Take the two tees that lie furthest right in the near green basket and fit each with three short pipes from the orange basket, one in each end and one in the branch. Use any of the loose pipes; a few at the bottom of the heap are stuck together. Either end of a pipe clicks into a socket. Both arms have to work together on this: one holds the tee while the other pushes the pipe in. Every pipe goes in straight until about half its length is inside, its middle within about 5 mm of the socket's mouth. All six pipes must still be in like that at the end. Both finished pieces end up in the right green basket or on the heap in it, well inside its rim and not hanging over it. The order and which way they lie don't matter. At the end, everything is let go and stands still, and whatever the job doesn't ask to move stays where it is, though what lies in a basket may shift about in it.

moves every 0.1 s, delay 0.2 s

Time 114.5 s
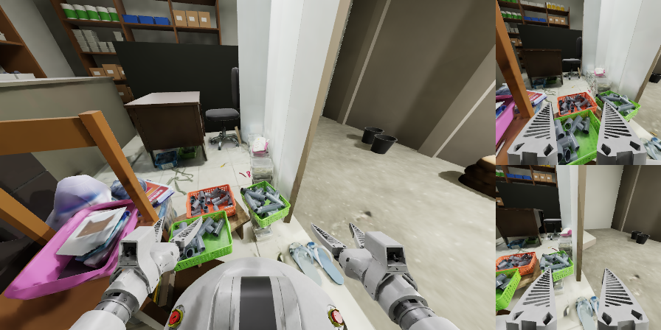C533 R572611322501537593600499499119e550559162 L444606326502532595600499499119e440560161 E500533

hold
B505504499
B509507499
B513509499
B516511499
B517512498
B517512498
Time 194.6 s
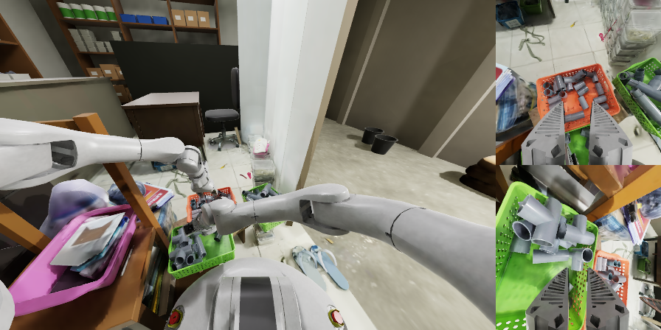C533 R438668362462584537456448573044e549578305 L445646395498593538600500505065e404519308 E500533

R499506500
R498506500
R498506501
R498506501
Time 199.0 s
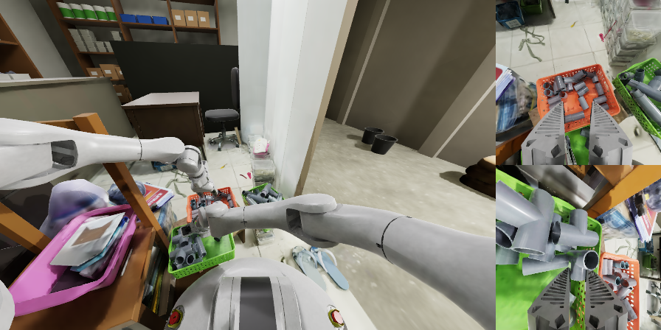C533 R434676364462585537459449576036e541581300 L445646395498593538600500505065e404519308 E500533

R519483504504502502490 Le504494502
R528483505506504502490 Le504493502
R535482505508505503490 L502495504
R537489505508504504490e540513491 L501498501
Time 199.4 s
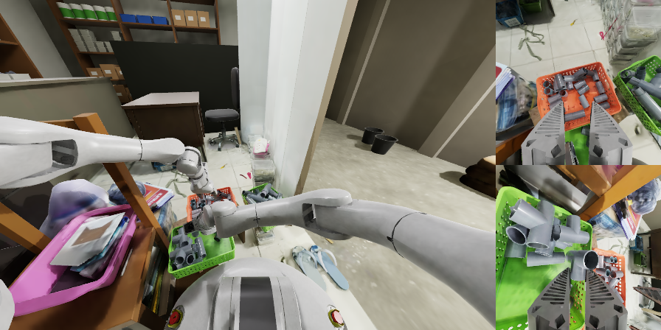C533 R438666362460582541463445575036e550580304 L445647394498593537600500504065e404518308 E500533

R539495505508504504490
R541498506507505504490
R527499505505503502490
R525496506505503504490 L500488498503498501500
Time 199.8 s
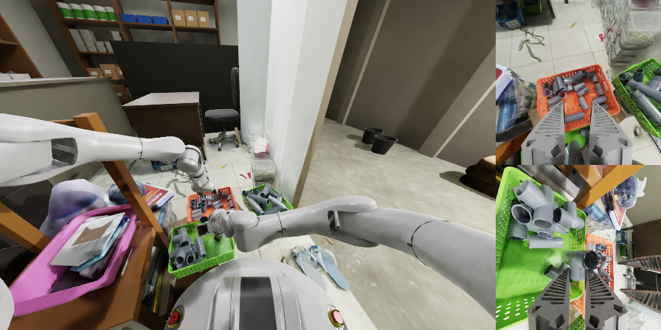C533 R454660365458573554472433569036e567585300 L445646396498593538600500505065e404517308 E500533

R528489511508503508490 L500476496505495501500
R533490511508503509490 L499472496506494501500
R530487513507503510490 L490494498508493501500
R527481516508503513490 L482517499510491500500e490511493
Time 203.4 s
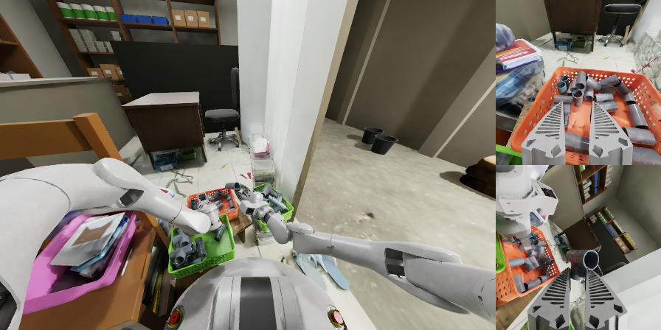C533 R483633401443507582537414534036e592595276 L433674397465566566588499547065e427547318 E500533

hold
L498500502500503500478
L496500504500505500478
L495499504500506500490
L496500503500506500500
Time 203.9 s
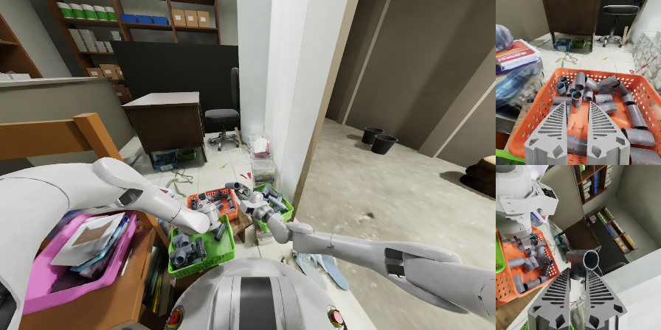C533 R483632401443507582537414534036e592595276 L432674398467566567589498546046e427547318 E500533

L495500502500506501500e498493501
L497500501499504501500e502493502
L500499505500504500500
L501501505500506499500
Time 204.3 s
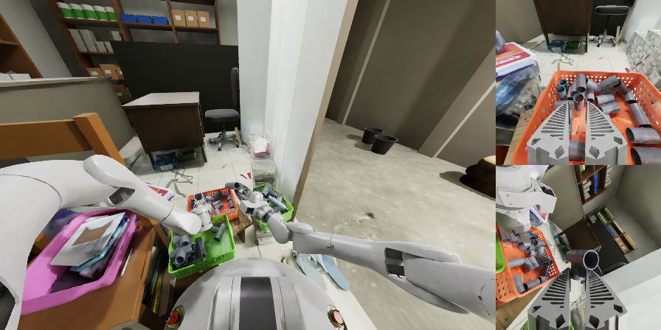C533 R483632401443507582537414534036e592595276 L429674400471566570592499539041e424545317 E500533

L496504503500507500500
L495502505500507501500
L496502503500506501500
L497503503500503500500
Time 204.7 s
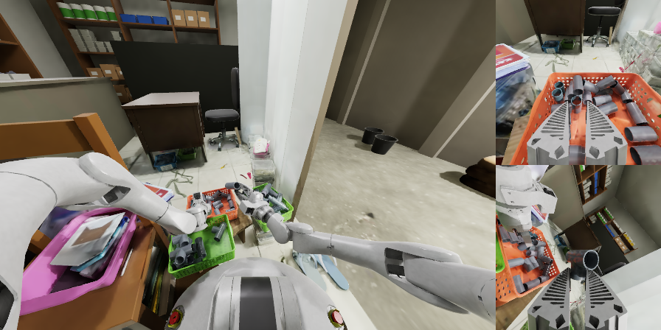C533 R483632401443507582537414534036e592595276 L430674402478565572595498531041e422544317 E500533

L498505503499502500500
L498506503
L498507503
L498508502499501500500
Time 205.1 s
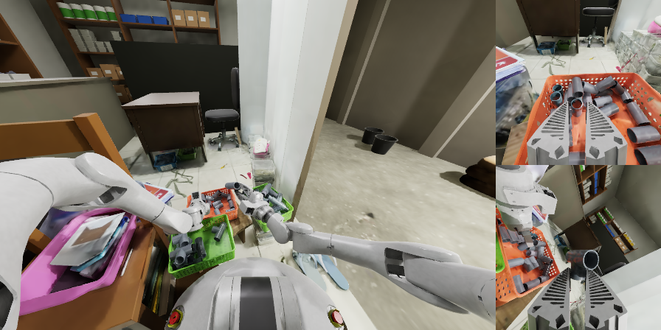C533 R483632401443507582537414534036e592595276 L429674404481565574596498526041e421544316 E500533

L499508501
L499508501
L500507502499501500500
L500508502
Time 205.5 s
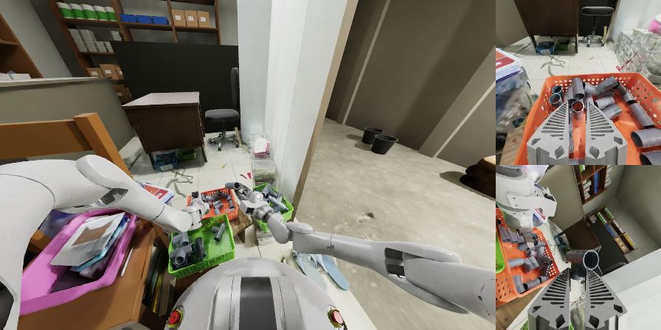C533 R483632401443507582537414534036e592595276 L428676406482565574597499525041e421545316 E500533

L499508502499502500500
L500507501
L499505498
L500505497
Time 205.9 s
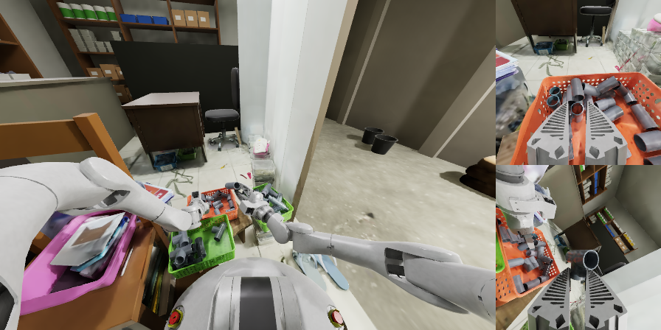C533 R483632401443507582537414534036e592595276 L427677408483565574597498524041e422546316 E500533

L501504497
L501504497
L500500500500500500500
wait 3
L502492490
L504484480
L504485481
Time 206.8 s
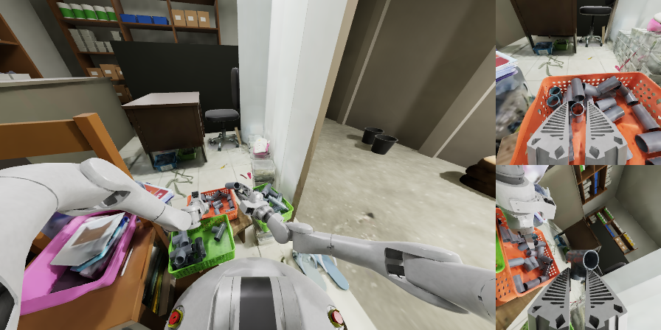C533 R483632401443507582537413534036e592595276 L427677409483565575597499523041e422547316 E500533

L503490488
L502495490
L501496492
L501497493
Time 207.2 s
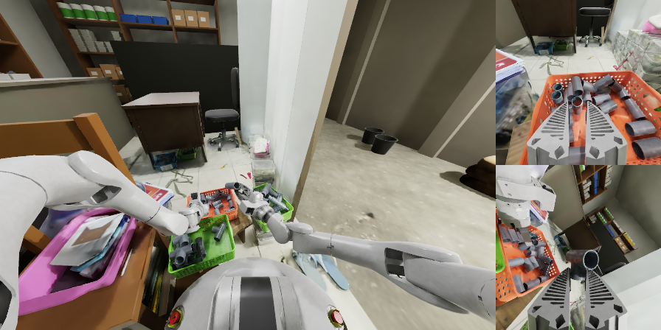C533 R483632401443507582537413534036e592595276 L429673402483565574597499523041e419542316 E500533

L501497493
L501498493
L501498493
L500498495e494501497
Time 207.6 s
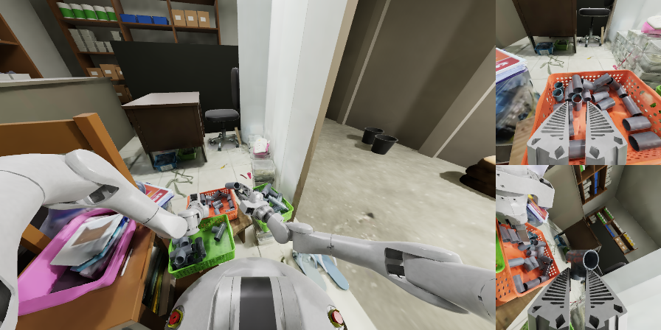C533 R483632401443507582537413534036e592595276 L430672399483565574597498523041e418542316 E500533

L500498498e494501497
L499501497
L500503495
L501503497
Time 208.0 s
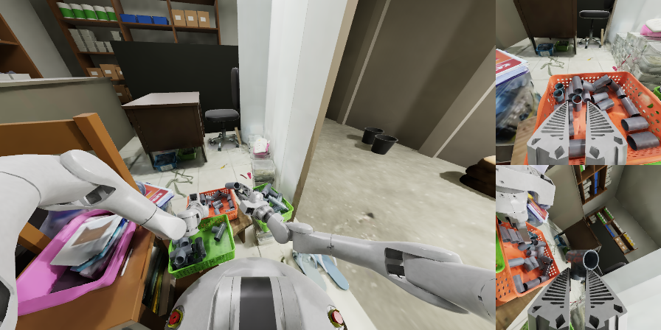C533 R483632401443507582537413534036e592595276 L430671399483564575597498523041e417541315 E500533

L501502497
L500501498
hold
hold
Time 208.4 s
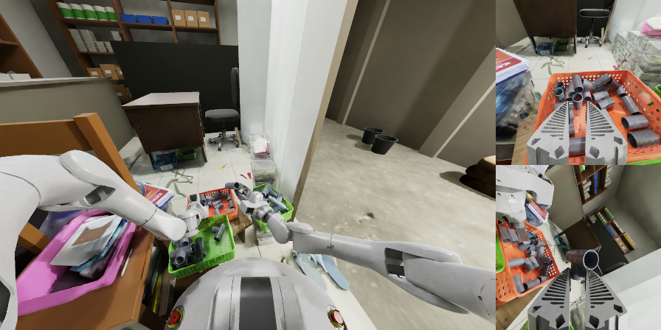C533 R483632401443507582537413534036e592595276 L430672398483564575597498523041e417541315 E500533

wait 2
R500496503503495496490 L509498498494498497514
R501492506506489491490 L518496495488496494514
R504491508508486488490 L520491498487496493508
R505491509508487488490 L518492499487496493500
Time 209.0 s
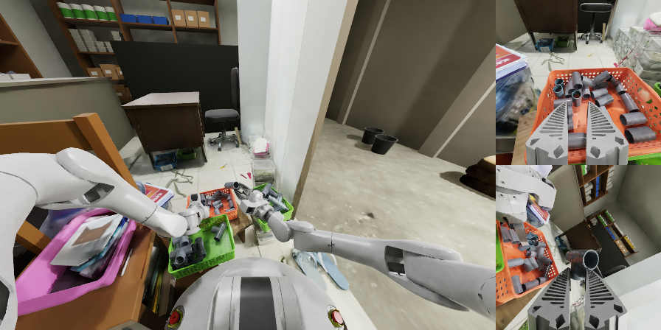C533 R482631401439507579532411533036e593594278 L432672396483569570597498525050e416539315 E500533

R504492508507487488490 L516493498486496492500
R503492507507487489490 L515493499486496492500
R504492508508487489490 L513493500487495493500
R503493507508486488490 L514494500487495493500e501492500
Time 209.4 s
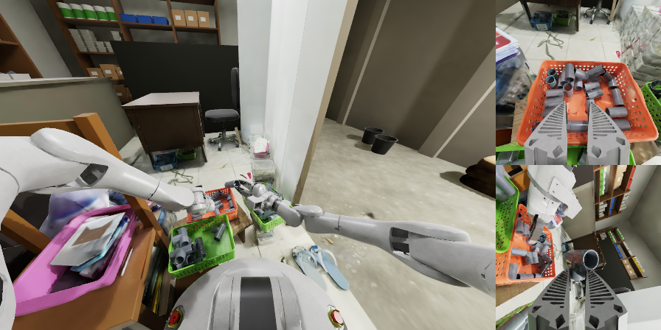C533 R483628404426511567511405528036e596587285 L440670394488584554595493532053e415529315 E500533

R502492507507486488490 L515496499486495493500e503497501
R501490507507487489490 L512501495485495493500
R501490507508487489490 L514504494485495493500
R501491507507487489490 L517503496487496493500
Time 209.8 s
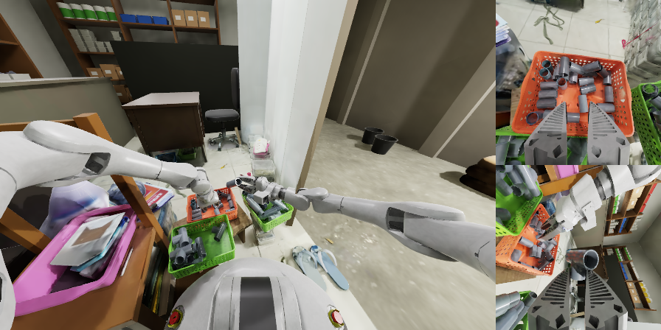C533 R484626406417517553491402518036e595580294 L446667394494593536591490540053e416525316 E500533

R500492506504492494490 L512503497492498496500e505515503
R499492504503495496490 L506508499496499498500e500519500
R499497501503495496490 L499517496496498499500
R500496502502495497490e488496509 L498516497497498500500
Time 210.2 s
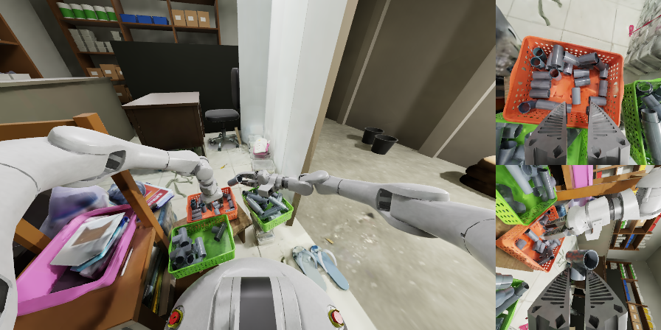C533 R485623408413524542477403508036e591574302 L453667393501597523589489545053e421528318 E500533

R499497502501496498490 L504510499498499499500
R499498501501497498490 L505508499e501514500
R499498501502498498490 L505507501498500498500e500514499
R500498501501498498490 L499511497
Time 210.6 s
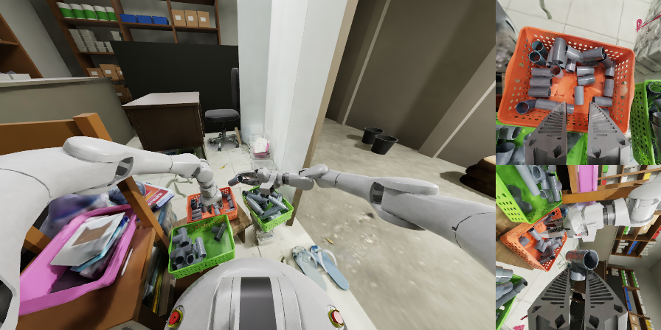C533 R485622409411526538473404503036e587572305 L452672393501598520588490546053e422533318 E500533

R500499500501497498490 L498510497
R499498500501497498490 L502506500499499499500
L502503501
L503502501
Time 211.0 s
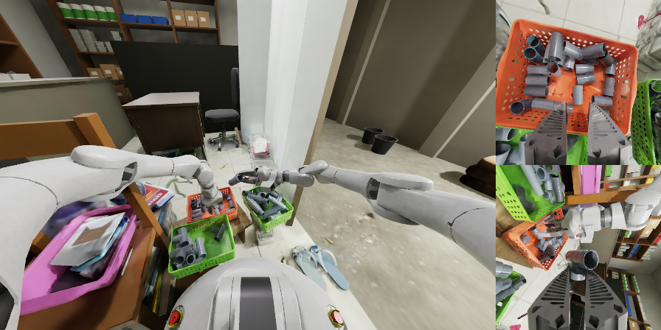C533 R485622409411528536470405501036e585571307 L452674393502598517588490547053e423536318 E500533

R500502499 L505501500
R500502499 L504500500
L504500501
L504500501
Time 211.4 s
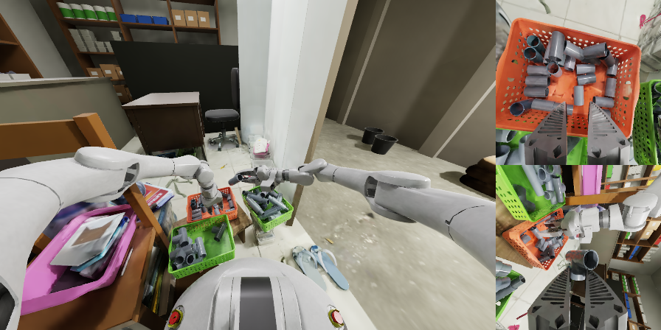C533 R485621409411529535469405500036e584570308 L452675393502599517588491547053e424537319 E500533

L503500500
hold
hold
L501502501500500500489
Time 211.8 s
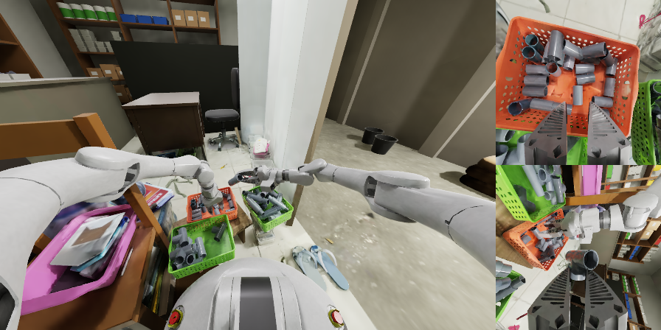C533 R485622409411529535469405500036e584570308 L453675393502599517587490547053e424538319 E500533

L500505501500500500489
L500506501500500500495
L500507501
L499507501
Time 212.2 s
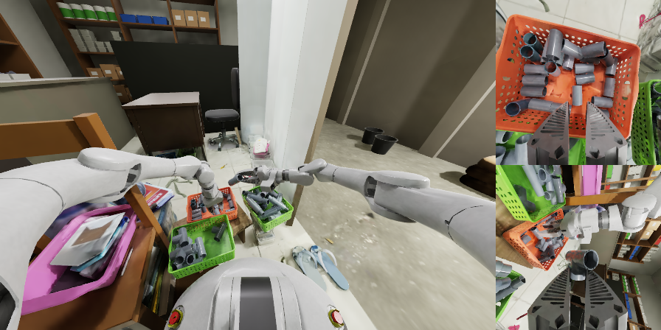C533 R485622409411529535469405500036e584570308 L453677393503599517587489548041e425538319 E500533

L499507501e501512498
L499507501e501512498
L494511496
L494510498
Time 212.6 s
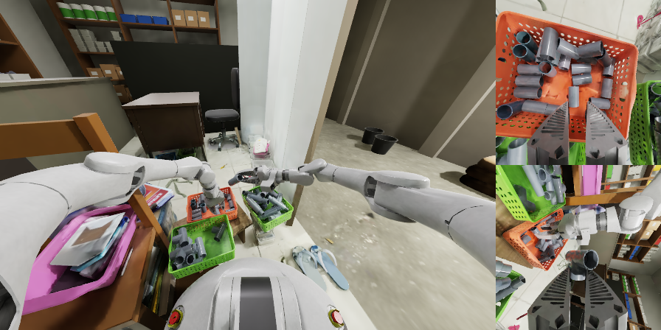C533 R485622409411529535469405500036e584570308 L455678395504598518587488548041e426541319 E500533

L497507501
L498507501
L497507501
L498508501
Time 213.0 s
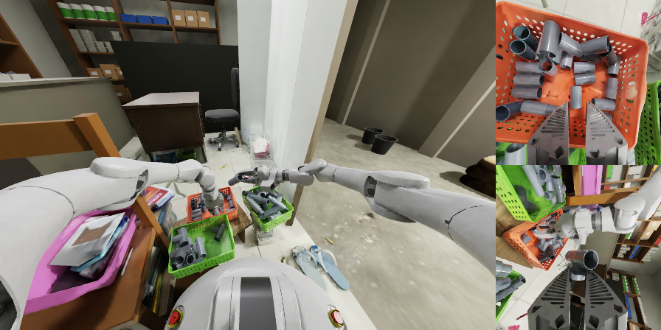C533 R485622409411529535469405500036e584570308 L454681394503599517587489548041e428544319 E500533

L498508500
L498508500e505511499
L497508500e505511499
L495510497
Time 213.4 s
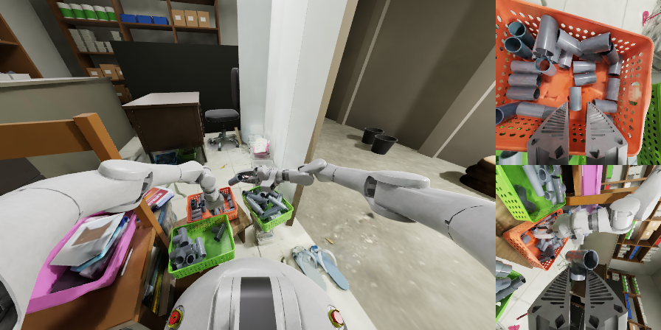C533 R485622409411529535469405500036e584570308 L454684395504598517587488548041e430546319 E500533

L496508499
L498504500
L498502499
L497501500
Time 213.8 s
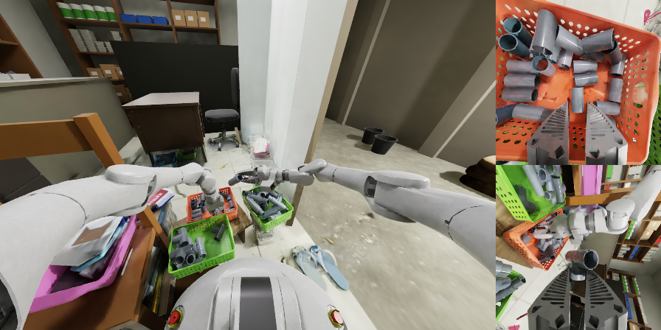C533 R485622409411529535469405500036e584570308 L454686395503598517587489548041e432548319 E500533

L497501500
L497501500
L497501500
L497501499
hold
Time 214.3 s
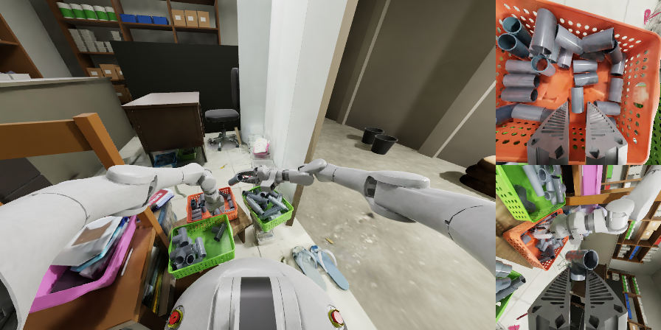C533 R485622409411529535469405500036e584570308 L454687395503599517587489548041e432548319 E500533

hold
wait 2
L500500500500500500460
L502500500500500500460
L502500500500500500474
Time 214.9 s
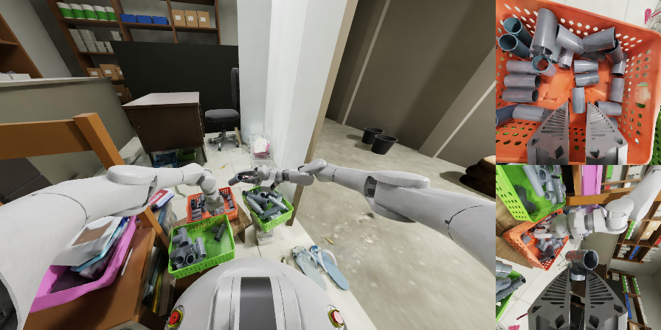C533 R485622409411529535469405500036e584570308 L453687395503599517587489547035e432548319 E500533

L501500500500500500474
L500490498500500500474
L500480497
L498466497
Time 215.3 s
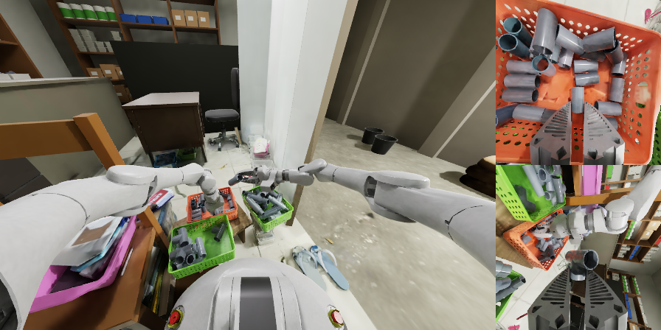C533 R485622409411529535469405500036e584570308 L454687394503599517588490547028e431548319 E500533

L498458497
L500448496502505500490
L502442493503511500490
L507441488504516501490e463469483
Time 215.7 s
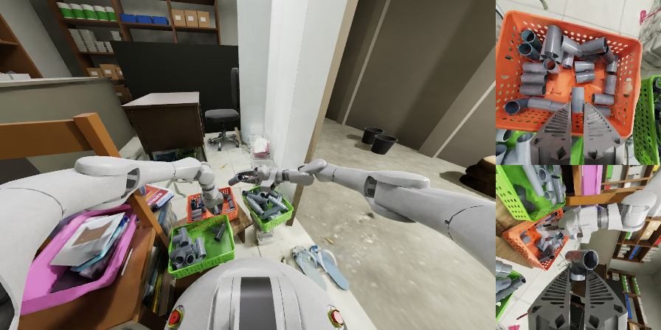C533 R485622409411529535469405500035e584570308 L454675391503599516589490545028e420540317 E500533

L510444483505519501490e467470482
L516450478504520501490
L519451478504519501490
L522451478504519501490
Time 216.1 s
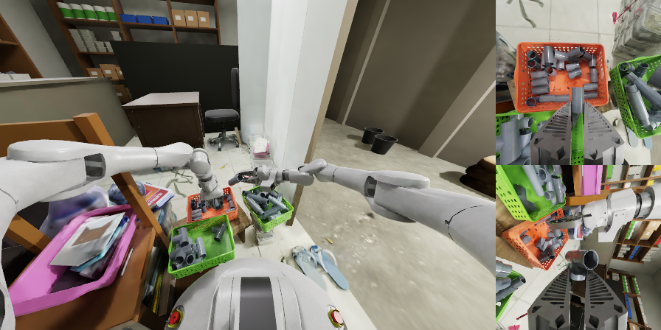C533 R485622409411529535469405500035e584570308 L458656386506598519596489527028e408529312 E500533

L523451477505519502490
L526454490504516502490e503467496
L529458503503513501490e516466505
L522470509503507500490
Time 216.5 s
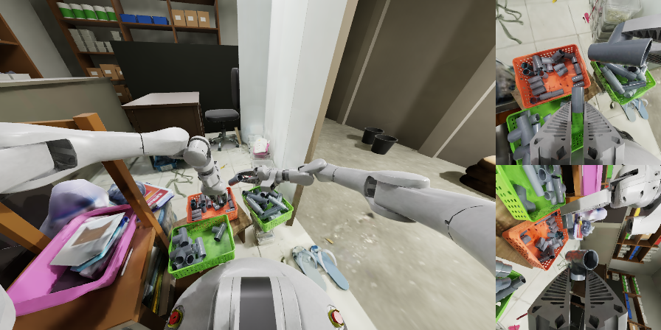C533 R485622409411529535469405500035e584570308 L466638375510597522600490499028e402520306 E500533

L509486505
L502498499
L502498499
hold
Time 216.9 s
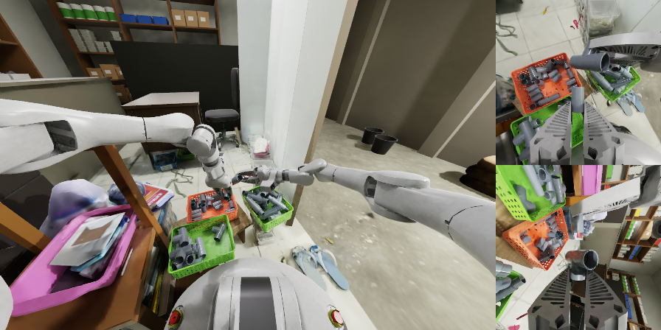C533 R485622409411529535469405500035e584570308 L473628376511596524599492488028e406511307 E500533

hold
hold
hold
hold
